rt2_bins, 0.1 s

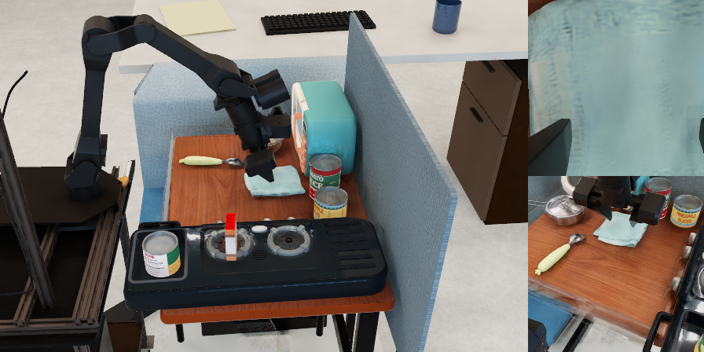R 392 34 38, 35 0 -94, 1 -100 0, 55. Camera 304 -1073 820, 6 81 -58, 100 -7 0

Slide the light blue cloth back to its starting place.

0 127 127 124 128 128 127 92
